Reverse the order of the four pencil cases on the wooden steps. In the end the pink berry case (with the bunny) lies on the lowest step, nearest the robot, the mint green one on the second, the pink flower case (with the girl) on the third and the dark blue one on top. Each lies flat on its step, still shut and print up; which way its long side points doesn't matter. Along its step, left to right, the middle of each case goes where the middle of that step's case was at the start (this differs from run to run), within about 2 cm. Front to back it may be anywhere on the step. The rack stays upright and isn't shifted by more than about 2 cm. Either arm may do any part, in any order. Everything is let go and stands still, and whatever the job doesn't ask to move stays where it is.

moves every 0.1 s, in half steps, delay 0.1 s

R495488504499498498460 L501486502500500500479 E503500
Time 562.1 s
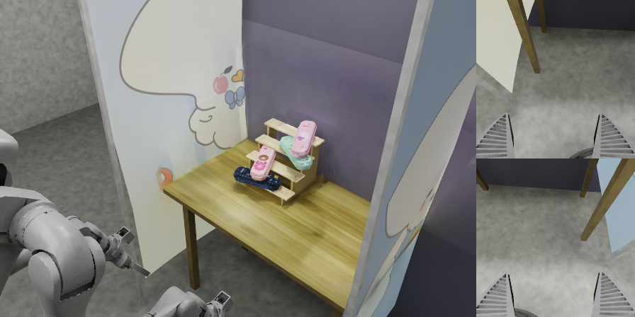C534 R491824468534587535577496436119e407716389 L398822545529587539577503436119e316715461 E500530

R491474508500498497460 L503472503502500499479
R483456514498490488468 L504450505505502493491
R476446515496482480493 L502434506508506491500
R473434517496472470500 L501418507513508484500
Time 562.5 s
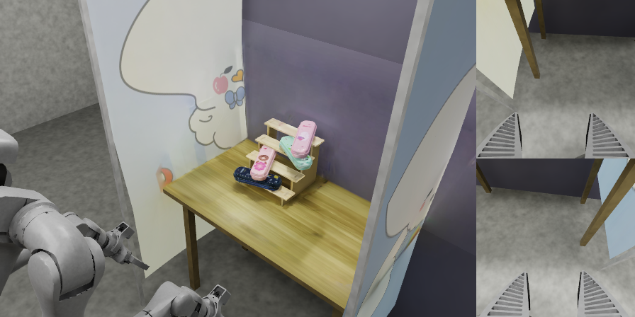C534 R490818471536586536579493439072e405716388 L399816546532586541576503435096e315715460 E500530

R474430516494464461500 L500410510516510479500
R474428516494460455500 L502406509519510476500
R477430513493458454500 L502406509522512477500
R477432513493458454500 L504406507524512475500
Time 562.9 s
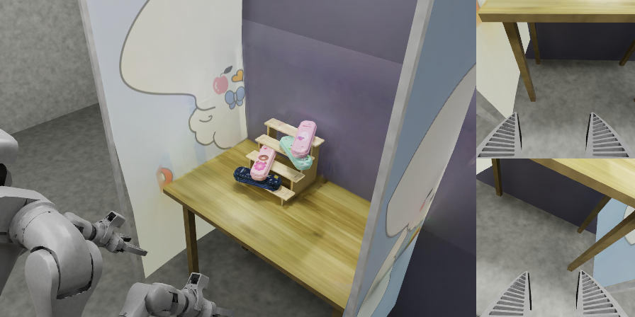C534 R485802476549575545586466463068e403713371 L400796549548573548571500430096e301710453 E500530

R479432515493456451500 L504406507522512474500
R477434516493456451500 L505406506522512474500
R476434517493456451500 L505406509522512474500
R477432519493456451500 L505404509521512475500
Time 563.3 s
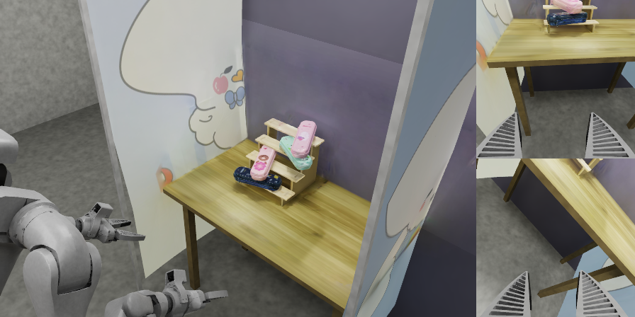C534 R481787481556558559576436491068e410709356 L402776551564554554565499424096e290704447 E500530

R477432519492456452500 L503404510521510478500
R475432520493456454500 L504416507514508483500
R478428523495456453500 L504422507511506485500
R475426526494458455500 L502438506508504491500
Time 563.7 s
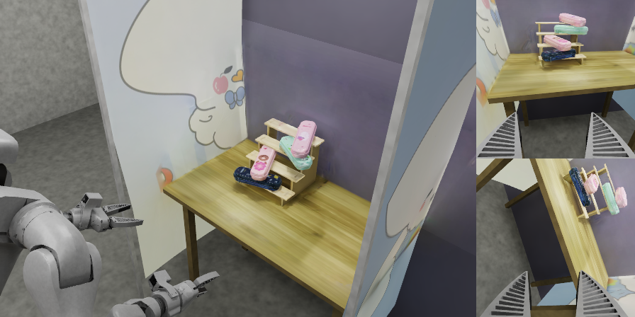C534 R476773485553542574549414514068e423704346 L402759554574538555560500420096e285700445 E500530

R475424526493460457500 L503456503
R476428525496468464500 L503476500
R481434521497476474500 L500494500
R484450516499486486500
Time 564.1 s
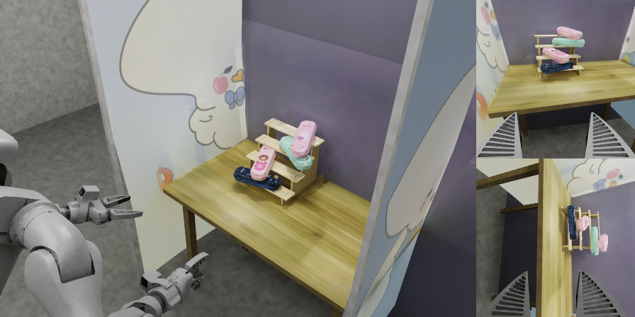C534 R471758491543532585518405526068e435698342 L403751554576534555559501419096e284699444 E500530

R489462512499494493500
R494482505
R500492503
hold
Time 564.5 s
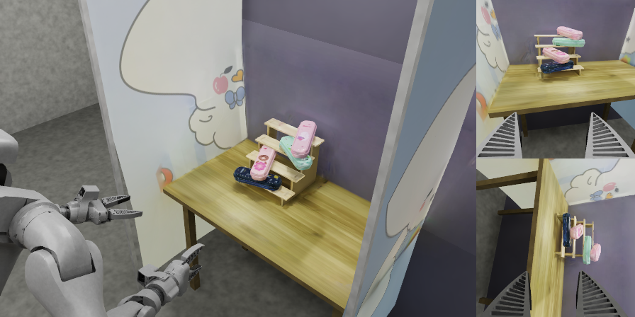C534 R469751493540530586512405528068e439696341 L403751554576534556559500419096e284699445 E500530

hold
B505499500
B510499500
B515498500
B518497500
B520496500
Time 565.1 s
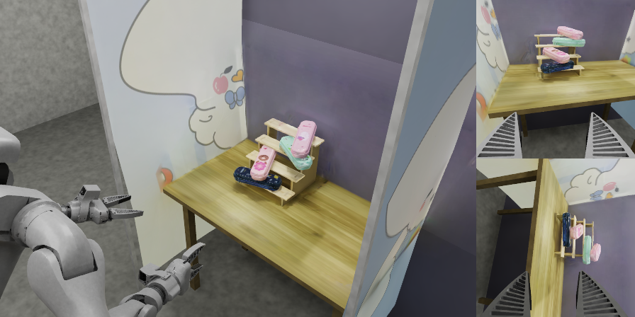C534 R470751494540530586512405528068e440696342 L404751556576534555559500419096e285699446 E500530

B521496500
B521495500
B521495500
B521495500
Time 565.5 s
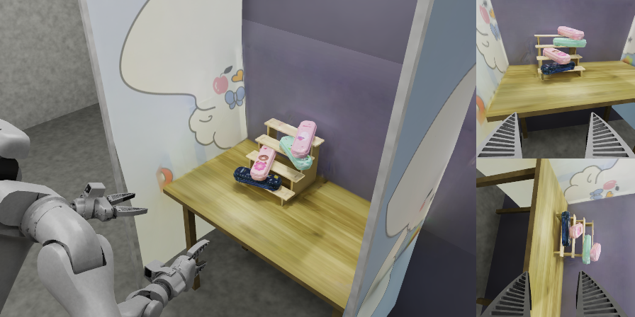C534 R473751497540530586512405528068e443696346 L407751559576534555559500419096e288699449 E500530

B521495500
B521495500
B521495500
B521495500
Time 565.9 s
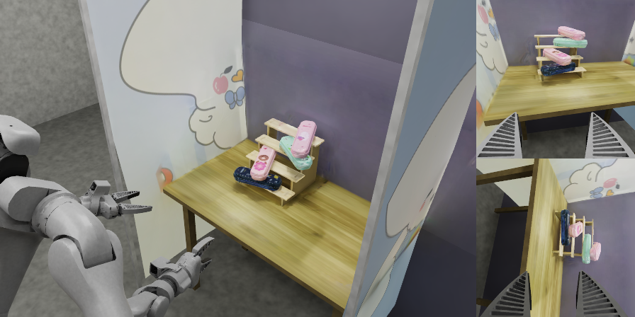C534 R477751500540530586512405528068e447696349 L411751562576534555559500419096e292699452 E500530

B521495500
B521495500
B521495500
B521495500
